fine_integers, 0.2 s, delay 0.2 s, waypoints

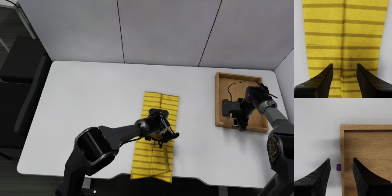R 360 -310 73, -4 1 -100, 100 -9 -4, 41. L 270 28 48, 9 0 -100, -7 -100 -1, 43. Camera -50 50 960, 49 3 -87, 7 -100 0
36049,-30954,7270,-22930,-20997,427,4068,27043,2824,4796,-31309,1125,-1456,4323

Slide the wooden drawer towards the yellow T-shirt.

35921,-31913,7147,-22973,-21184,276,4186,27047,2808,4984,-31196,1014,-1480,4424
